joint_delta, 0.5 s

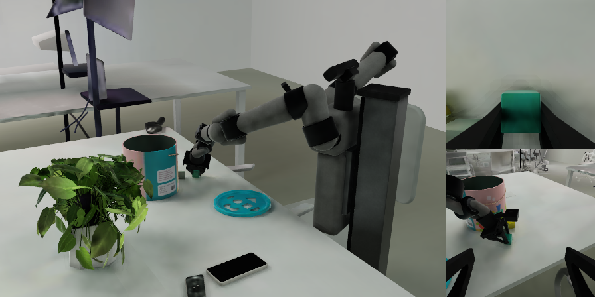R joints -21 126 -45 -145 80 -39 -18, 402 -224 254, 78 61 -15, 62 -79 -1, 89. L joints -64 10 -71 -56 44 34 -22, 590 -7 20, 35 -37 -86, -86 -49 -14, 29. Camera -660 1527 845, 55 -76 -34, -81 -59 0

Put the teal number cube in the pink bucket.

R500500500500500500500501 L498502499496501500503494
